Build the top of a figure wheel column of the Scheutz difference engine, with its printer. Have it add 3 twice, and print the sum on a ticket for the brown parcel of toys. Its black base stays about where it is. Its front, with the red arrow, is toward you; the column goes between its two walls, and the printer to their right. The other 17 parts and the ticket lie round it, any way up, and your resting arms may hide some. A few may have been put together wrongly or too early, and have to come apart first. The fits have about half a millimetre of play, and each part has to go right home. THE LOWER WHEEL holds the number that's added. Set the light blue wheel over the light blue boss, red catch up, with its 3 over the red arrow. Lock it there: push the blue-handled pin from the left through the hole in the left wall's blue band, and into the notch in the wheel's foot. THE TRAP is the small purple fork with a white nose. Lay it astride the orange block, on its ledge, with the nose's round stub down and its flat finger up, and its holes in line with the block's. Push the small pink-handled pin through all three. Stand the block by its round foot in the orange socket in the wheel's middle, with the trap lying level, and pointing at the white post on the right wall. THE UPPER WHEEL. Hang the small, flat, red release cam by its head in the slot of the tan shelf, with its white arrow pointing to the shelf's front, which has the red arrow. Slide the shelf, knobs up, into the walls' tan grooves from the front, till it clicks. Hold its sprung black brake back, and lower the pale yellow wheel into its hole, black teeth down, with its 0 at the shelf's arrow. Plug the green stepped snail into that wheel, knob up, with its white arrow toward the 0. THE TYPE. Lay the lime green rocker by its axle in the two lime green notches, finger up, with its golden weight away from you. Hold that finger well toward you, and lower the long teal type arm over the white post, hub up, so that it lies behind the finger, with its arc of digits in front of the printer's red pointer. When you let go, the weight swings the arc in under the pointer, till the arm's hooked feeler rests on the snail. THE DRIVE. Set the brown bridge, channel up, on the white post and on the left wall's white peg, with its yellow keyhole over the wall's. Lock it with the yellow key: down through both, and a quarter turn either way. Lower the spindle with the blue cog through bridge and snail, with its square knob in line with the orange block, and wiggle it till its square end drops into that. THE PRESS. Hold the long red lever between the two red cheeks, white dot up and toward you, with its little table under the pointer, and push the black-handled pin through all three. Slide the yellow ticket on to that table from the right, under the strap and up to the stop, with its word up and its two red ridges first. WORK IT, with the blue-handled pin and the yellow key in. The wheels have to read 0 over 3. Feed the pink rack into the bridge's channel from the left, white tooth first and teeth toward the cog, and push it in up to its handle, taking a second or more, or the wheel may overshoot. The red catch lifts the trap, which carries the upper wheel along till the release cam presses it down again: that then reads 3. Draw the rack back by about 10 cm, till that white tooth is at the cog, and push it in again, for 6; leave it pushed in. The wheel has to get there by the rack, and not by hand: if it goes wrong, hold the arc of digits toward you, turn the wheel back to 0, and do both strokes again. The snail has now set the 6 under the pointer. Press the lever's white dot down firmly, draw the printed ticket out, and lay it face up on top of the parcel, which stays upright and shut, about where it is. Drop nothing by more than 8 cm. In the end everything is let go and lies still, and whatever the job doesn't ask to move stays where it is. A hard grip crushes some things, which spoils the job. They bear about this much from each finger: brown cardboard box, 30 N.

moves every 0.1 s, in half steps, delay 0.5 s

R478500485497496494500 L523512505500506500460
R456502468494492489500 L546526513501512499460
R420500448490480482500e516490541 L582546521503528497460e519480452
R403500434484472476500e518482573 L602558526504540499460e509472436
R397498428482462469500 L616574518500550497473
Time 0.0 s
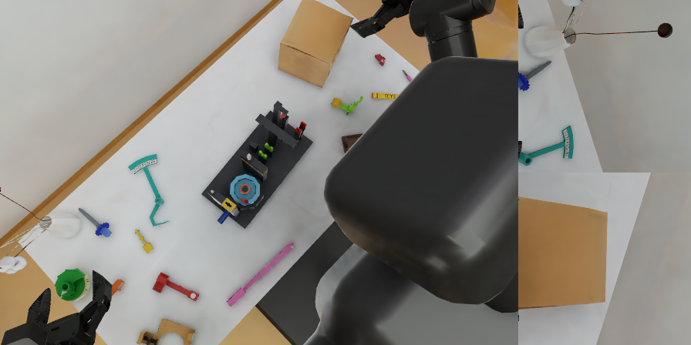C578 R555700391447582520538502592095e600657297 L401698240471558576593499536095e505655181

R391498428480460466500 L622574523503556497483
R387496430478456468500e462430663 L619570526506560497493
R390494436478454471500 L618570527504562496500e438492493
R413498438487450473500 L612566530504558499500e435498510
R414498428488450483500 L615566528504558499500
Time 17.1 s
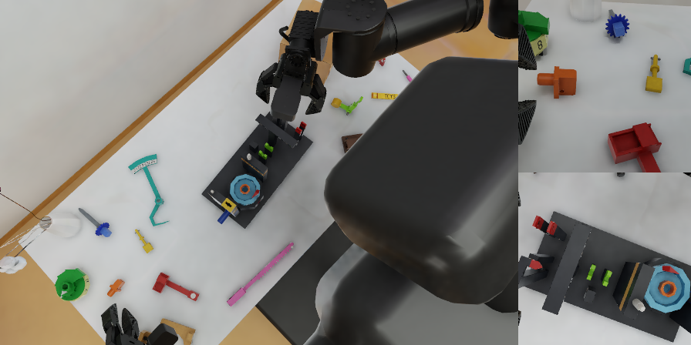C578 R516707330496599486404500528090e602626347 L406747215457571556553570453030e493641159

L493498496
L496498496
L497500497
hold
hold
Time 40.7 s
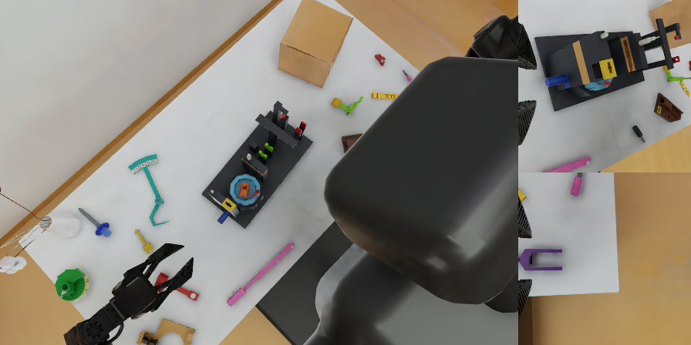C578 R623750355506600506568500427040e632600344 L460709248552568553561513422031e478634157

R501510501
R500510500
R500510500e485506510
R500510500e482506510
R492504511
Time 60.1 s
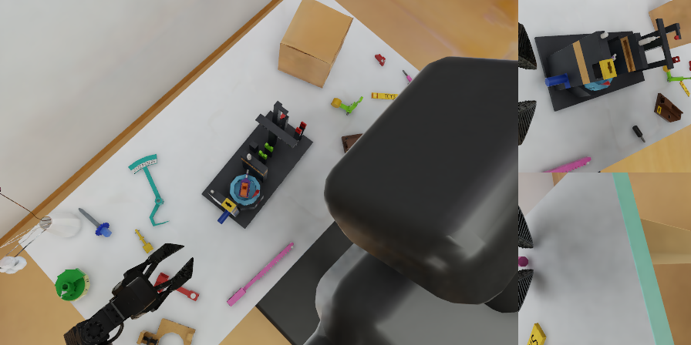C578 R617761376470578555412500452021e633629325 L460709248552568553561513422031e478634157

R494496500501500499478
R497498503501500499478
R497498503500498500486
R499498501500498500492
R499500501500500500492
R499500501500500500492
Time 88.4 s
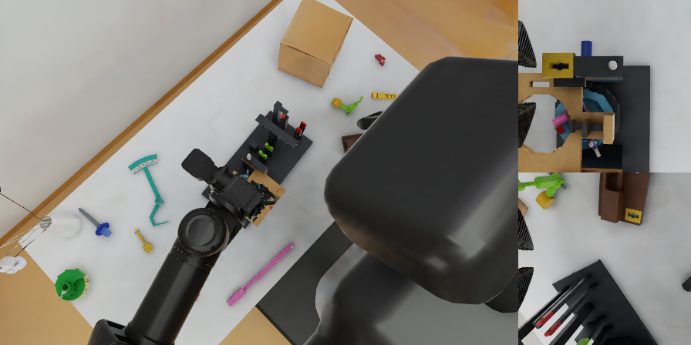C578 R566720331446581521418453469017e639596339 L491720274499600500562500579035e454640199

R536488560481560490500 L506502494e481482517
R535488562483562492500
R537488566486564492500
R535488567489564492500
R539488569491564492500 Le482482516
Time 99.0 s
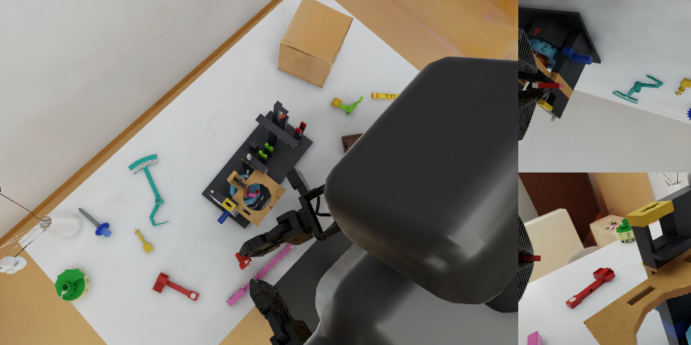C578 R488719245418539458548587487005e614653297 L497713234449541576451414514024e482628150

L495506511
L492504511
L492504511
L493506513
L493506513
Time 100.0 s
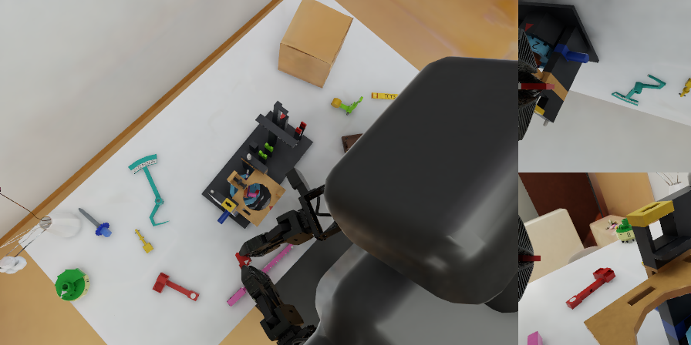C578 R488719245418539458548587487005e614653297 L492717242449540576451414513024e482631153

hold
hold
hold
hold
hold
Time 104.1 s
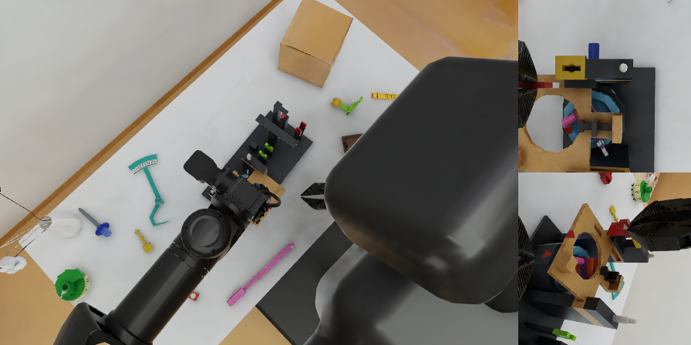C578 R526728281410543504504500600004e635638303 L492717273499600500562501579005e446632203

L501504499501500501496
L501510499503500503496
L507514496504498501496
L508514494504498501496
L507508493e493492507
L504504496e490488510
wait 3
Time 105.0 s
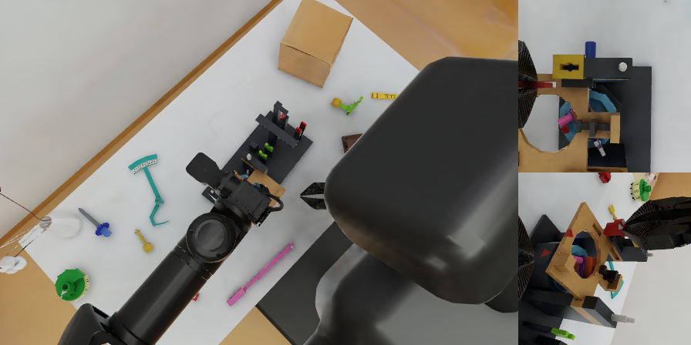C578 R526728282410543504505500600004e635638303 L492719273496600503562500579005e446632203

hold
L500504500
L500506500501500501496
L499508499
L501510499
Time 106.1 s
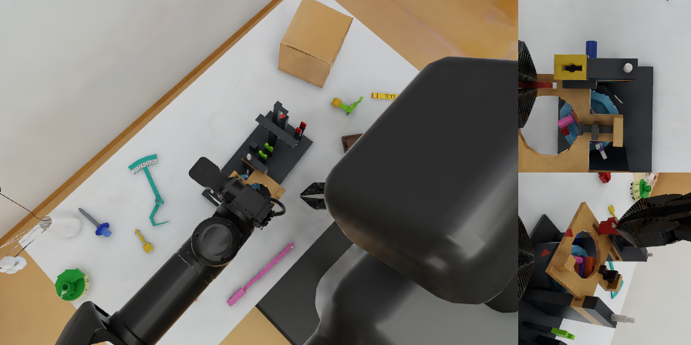C578 R526728282410543504505500600004e635638303 L493722272496600503561500579005e445631204

L497506503
L499506501e492490514
L499508501e492490517
L496510501
L499510501
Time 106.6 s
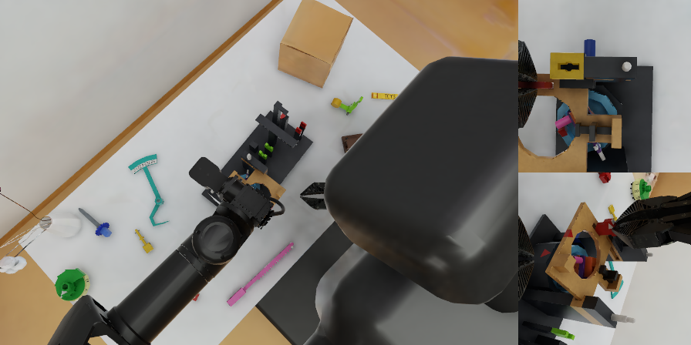C578 R526728282410543504505500600004e635638303 L492723273496600504561500579005e444630206

L499512501
L499512501
L499512501
L500510500
L500510500e496494513
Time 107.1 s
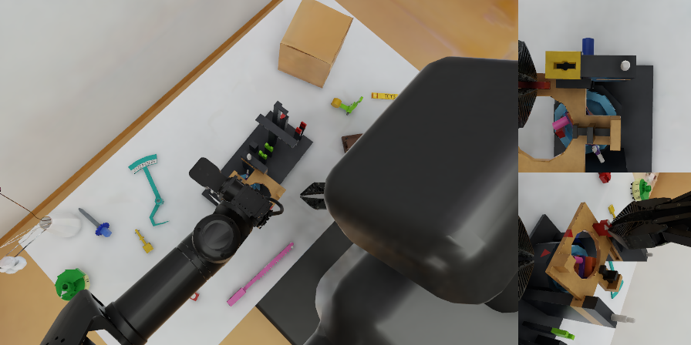C578 R526728282410543504505500600004e635638303 L492725273496600503562500579005e444629208

L500508500e495494514
L499506501
L499508499
L499510499
L500500500
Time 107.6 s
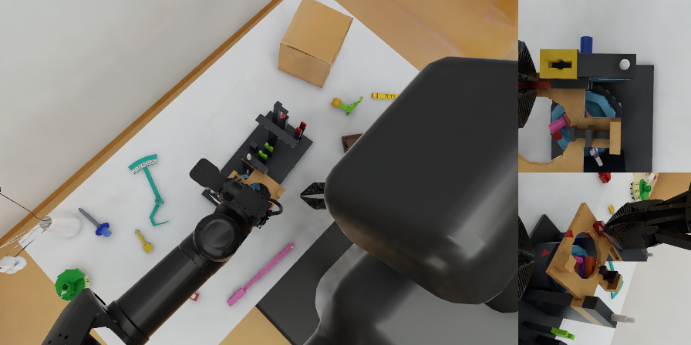C578 R526728282410543504505500600004e635638303 L492727273496600503561500579005e444629208

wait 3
R486502483500494500500 L500502500500500500514
R473504468500490500500 L500502500500500500512
R452502449499482501500 L500490500500500500509
R442506436499474501500 L501478499
R443506461500480503500 L500462500
R452508490500490503500 L499456501
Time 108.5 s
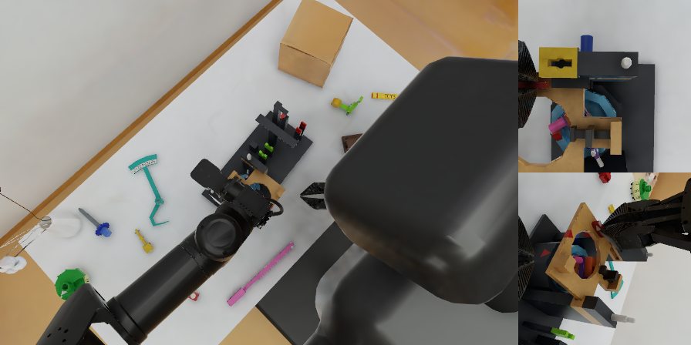C578 R525729281410543503503500600004e634639303 L492728273496600503562500579007e443629210

R473506499 L488472469
R490502499 L476490433
R500502494 L470508402
R500500494 L473518393
R499498496 L479532416
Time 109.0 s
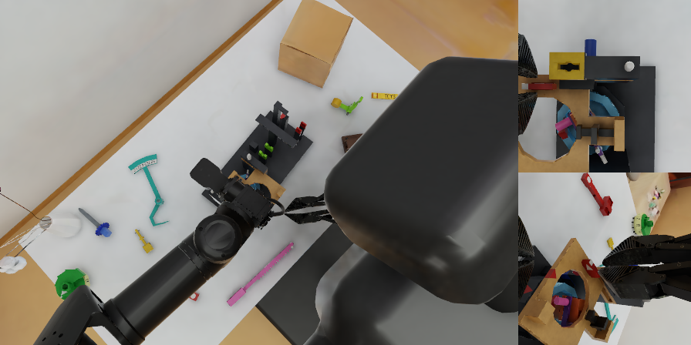C578 R514731271410543489488500599004e629643302 L492722272496600503562500579015e442626206

R499500496 L488540441
Re503500491 L494524472
L498510484
hold
hold
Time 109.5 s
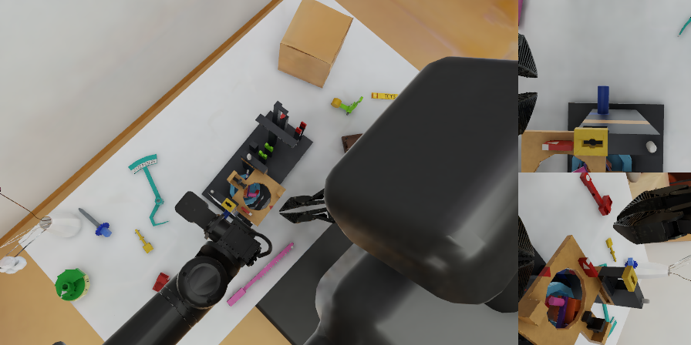C578 R513731272410542489488500599004e628644302 L485724253496600504562499579015e440620192

hold
R496500504
R487500510
R486498512
R483496514
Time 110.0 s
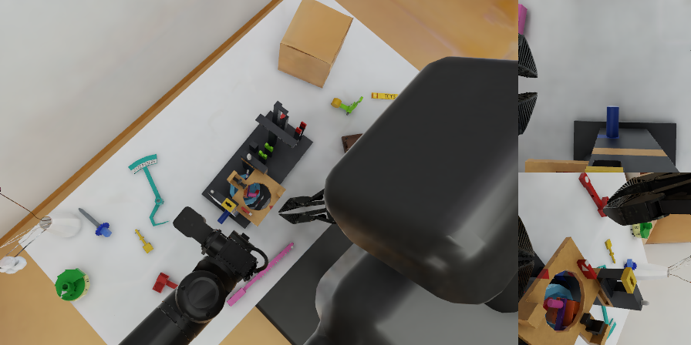C578 R512731271410542489488500599004e628645301 L484727249496600504562500579015e441619188

R483498514
R483498514
R482498513
R481496517
R481494517
R483496514
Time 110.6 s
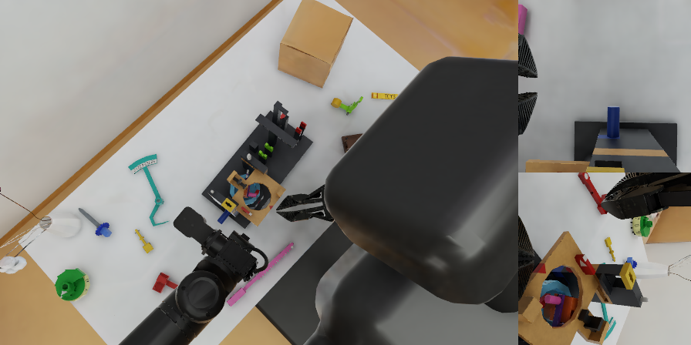C578 R510731273410543489487500599004e627645302 L485727249496600503562500579015e441619188

R485498513
R485498513
R487498510
R489498512
R489498512
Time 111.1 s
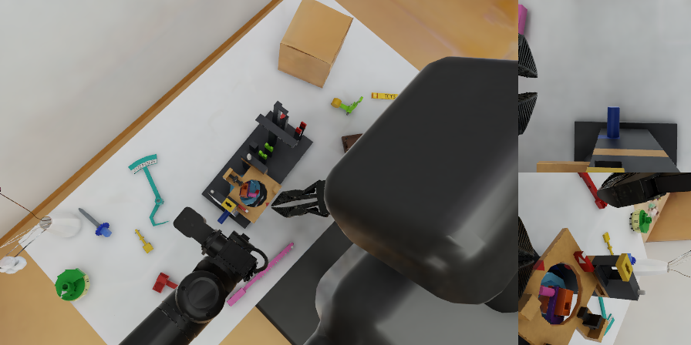C578 R507731276410543488487500599004e625646303 L485727249496600503562500579015e441619188

R487498510
R489498509
R489498509
R492498509
R492498509
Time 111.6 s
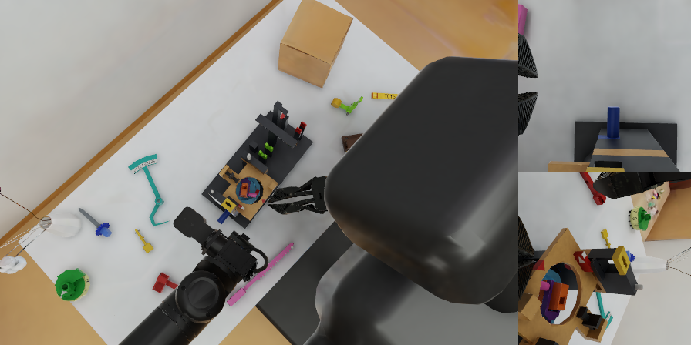C578 R505731278410543488487500599004e624646303 L485727249496600503562500579015e441619188

R489498512
R488498513
R486496514
R485494516
R485496516
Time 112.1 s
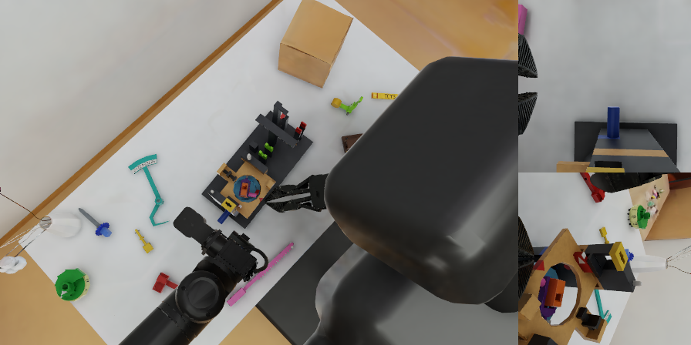C578 R504731278410543488487501599004e623647304 L485727249496600503562500579015e441619188

R489496512
R493496507
R495496509
R495496509
R495496509
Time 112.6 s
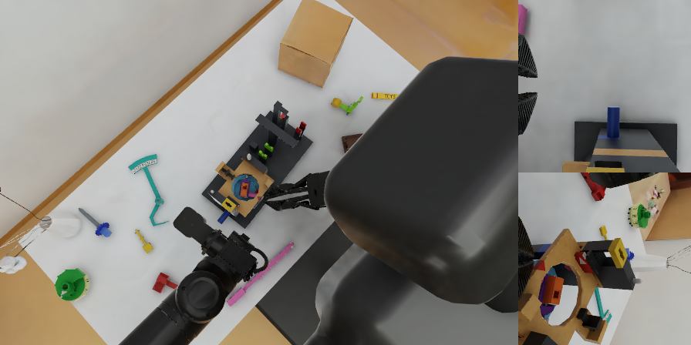C578 R502731280410543488487501599003e623647304 L485727249496600503562500579015e441619188

R495496509
R495496509
R495496509
R506492500 L472502492503500508523
R517486491 L446504484509500517523
R531484477 L416506469515498531517
R545486465 L395508460519498543507
R533494471 L387510447522500552500
R517500483 L382514444525500558500
R507502493 L383518437522500552500e535520458
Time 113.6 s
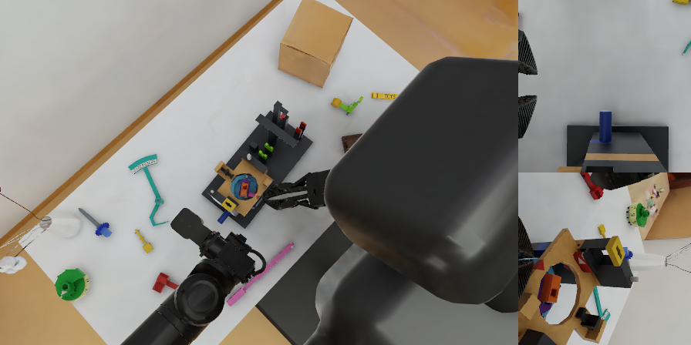C578 R502729280410542489488500599003e624646304 L478728249489599507562501578032e442618185

R507502493 L383520437522500546500e535528470
R507504493 L377518440519500535500
R507504493 L377518446515502525500
R506502494 L369510454512502514500
R503500497 L369512454507500501500
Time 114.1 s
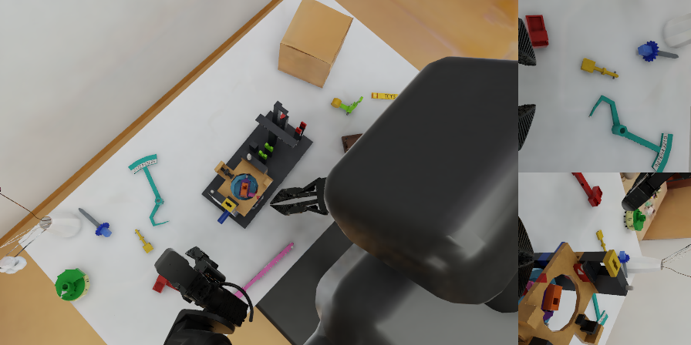C578 R507727276410542489488500599003e627644304 L446728241445578531560511579038e446617174

L363504454504498493500
L361500460503500486500e493460479
L362502464503500486500e494470486
L368504464501496487500
L405518486498498493500
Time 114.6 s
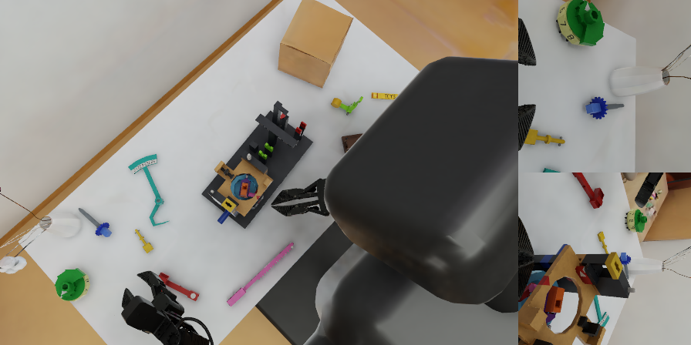C578 R508728276410542489488500599003e627644304 L415733228434563542559509580038e449618169

L425522511500498500500
L469518520
L487502510
L497498503
hold
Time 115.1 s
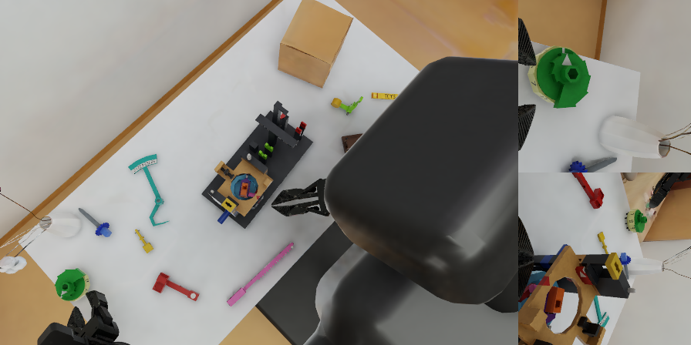C578 R508727276410542489488500599003e627644304 L384736218442570542560501580038e448613168

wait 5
L490512510
L482522519
L488516516
L487514510499500499500
L486518509
L485514513
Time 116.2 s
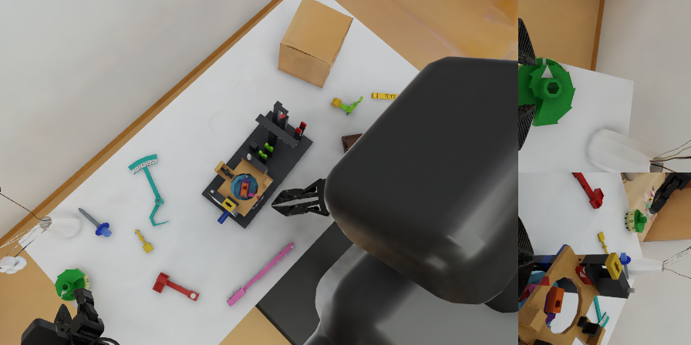C578 R508727276410542489488500599003e627644304 L379739221443570542559501580038e447617172

L489512509
L490510504
L492510506
L493510504
L493510504
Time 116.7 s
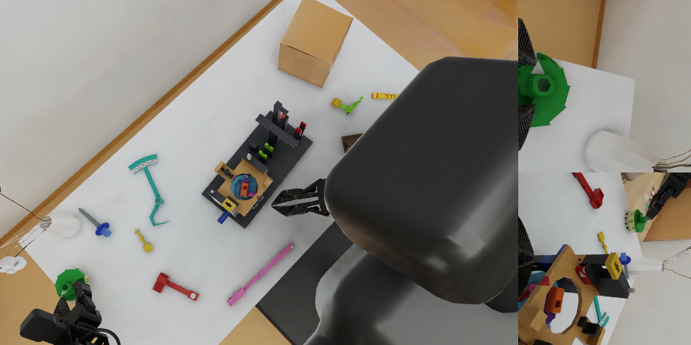C578 R508727276410542489488500599003e627644304 L376744225443571542560500580038e447622176

L493508504
L494508503
L497504503500500500469
L500502500500500500469
L500500500500500500478
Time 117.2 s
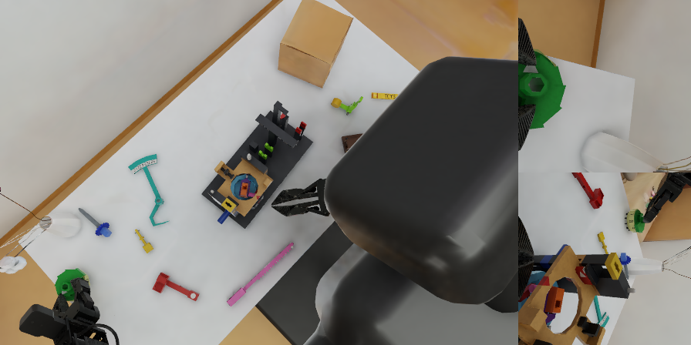C578 R508727276410542489488500599003e627644304 L374746226443571542560500580038e447625179

L500500500500500500487
L501500499500500500487
L501500499500500500487
hold
hold
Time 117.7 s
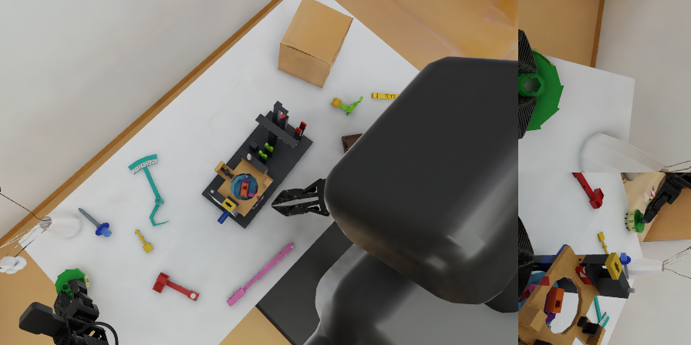C578 R508727276410542489488500599003e627644304 L373747227443571542559501580022e448626181

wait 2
L499496499
L499490499
L497486500
L497488500
L499488501
L499488501
L499486501
L499488501
L499494501
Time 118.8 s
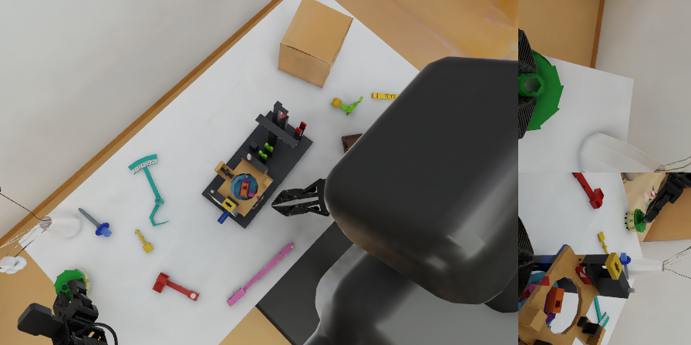C578 R508727275410542489488500599003e627644304 L373745226443571542559500581022e447624179

hold
hold
hold
L513488504500496500490
L528478508500492500490
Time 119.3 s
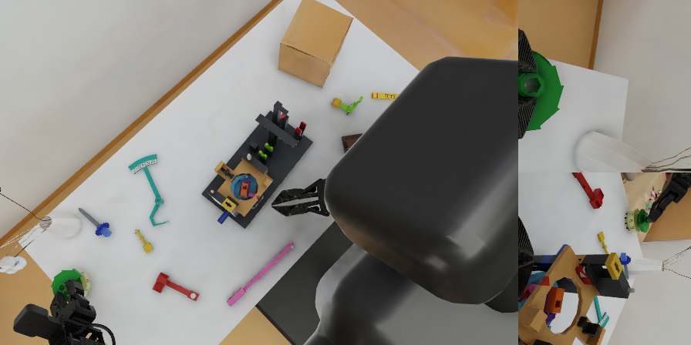C578 R508727275410542489488500599003e627644304 L373742226443571542559500581022e446621177

L564478520501474499490
L591484529501458499490
L620494543503450497490
L621494539504442499490
L607524539506448497490
L584552531503456497490
L541560515501474499490e543574542
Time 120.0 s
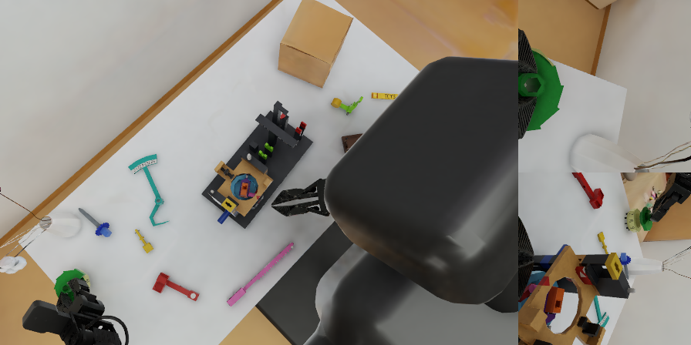C578 R508727275410542489488500599003e627644304 L383738228435570528542502591022e447620176

L513558507501490499490e540554525
L498534487
L501512496
L500502500
hold
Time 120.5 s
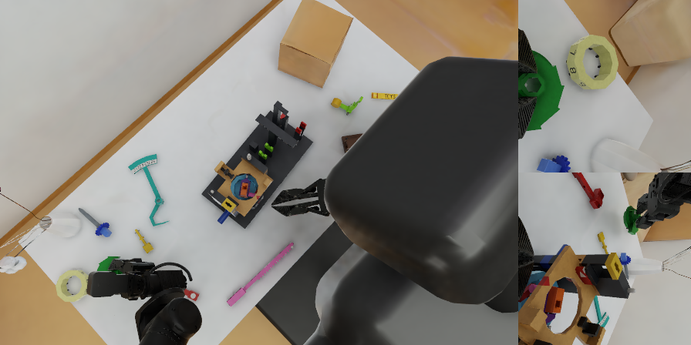C578 R508727275410542489488500599003e627644304 L405744236429570501502500600022e452632183

hold
L500506500
L501512501
L503512500
L501512499
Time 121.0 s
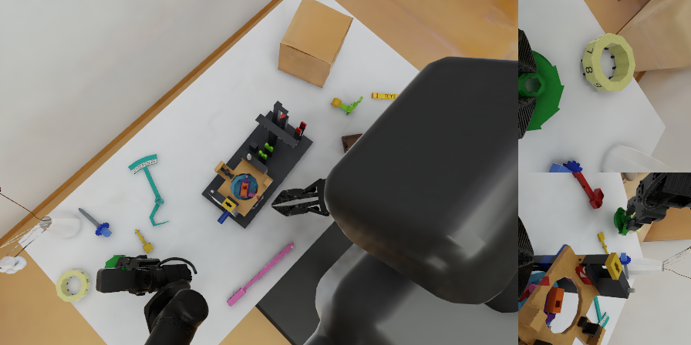C578 R508727275410542489488500599003e627644304 L405749235429570499499501600022e456638186

L499512499
L500510500
L503510500
L501510499
L501508499
L500508500
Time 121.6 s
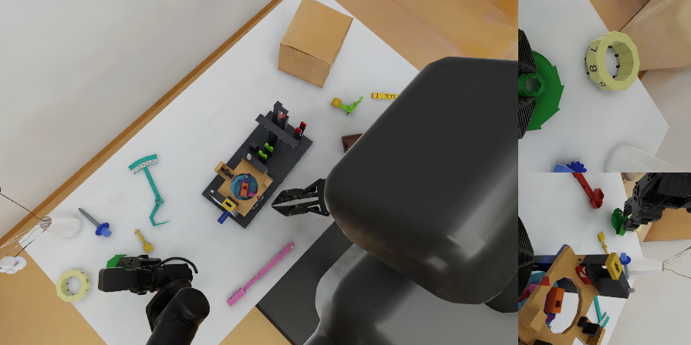C578 R508727275410542489488500599003e627644304 L404751235429570499499500600022e457639187

L500508500
L501508499
L501508499
L500500500
L500500500
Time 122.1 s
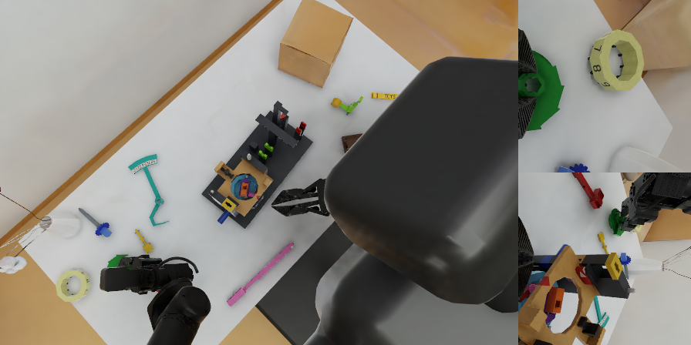C578 R508727275410542489488500599003e627644304 L405753235429570499499500600022e458640188

hold
hold
hold
L501502499500500500516
L501502499500500500516
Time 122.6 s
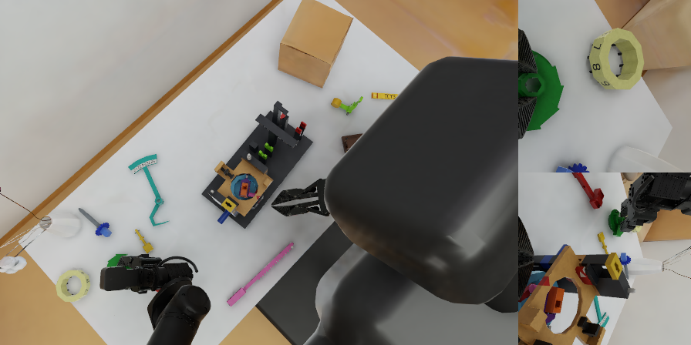C578 R508727275410542489488500599003e627644304 L404753235429570499499500600022e458641188

L500500500500500500513
L500500500500500500506
hold
hold
hold
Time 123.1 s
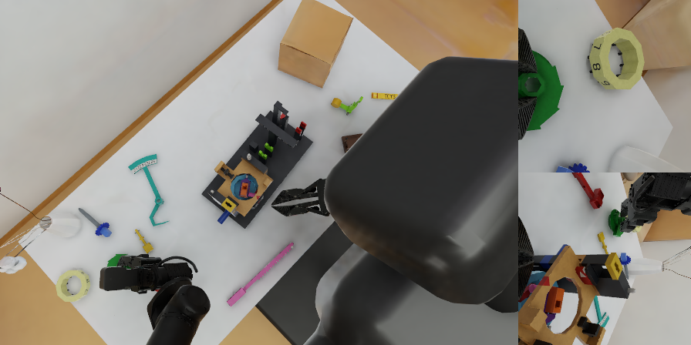C578 R508727275410542489488500599003e627644304 L404753235429570499499500600033e458641188

hold
L511488500
L524478501
L535468501
L541462498
L513476493515486495540
L484492488528472491540
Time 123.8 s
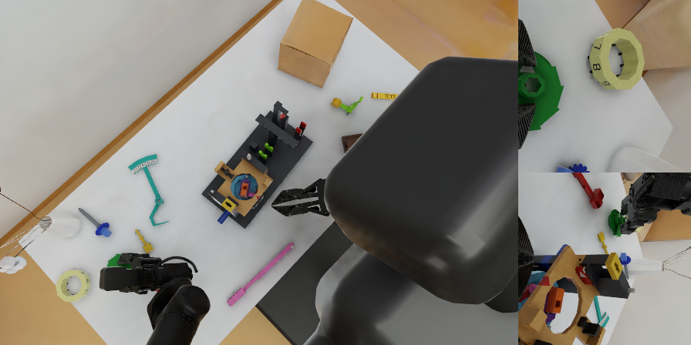C578 R508727275410542489488500599003e627644304 L405753235429570499499500600036e458640187

L469490481538462489540
L467490482544456486532
L469492481544454486520
L470492488546454486511
L473494485546454486500e522494460
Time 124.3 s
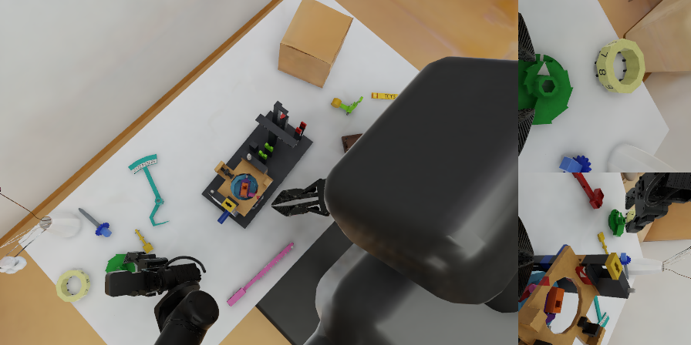C578 R508727275410542489488500599003e627644304 L409747234431573499489490599063e457637182

L471494484545454488500e525496460
L476498482545452485500
L474496484545454485500
L470492485545454488500
L471494481544454486500
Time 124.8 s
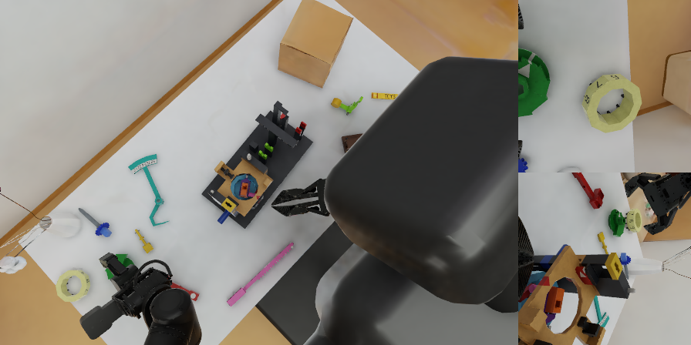C578 R508727275410542489488500599003e627644304 L402746231441581506448457574095e459634175

L473498479544454486500e563528475
L470498479544454486500e577540483
L478504471546450484500
L471498472545450485500
L468498475544452486500e577554527
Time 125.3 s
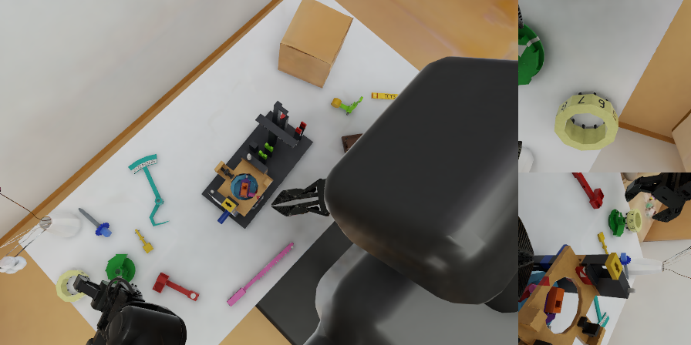C578 R508727275410542489488500599003e627644304 L396746228449584518419446523095e466635167

L471500478546450486500
L468498475546450486500
L461494480546452486500
L457498484544452486500
L456502488544454486500
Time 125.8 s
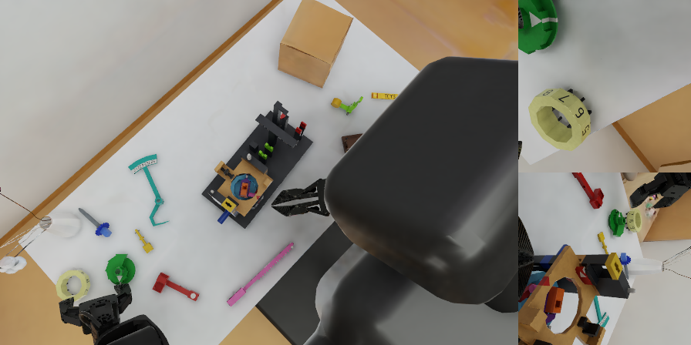C578 R508727275410542489488500599003e627644304 L390746225451581532414460467095e481644168

L458512504530470492500
L461524515517482497500
L478516515507492498500e477506544
L492504506e493506527
L496498501
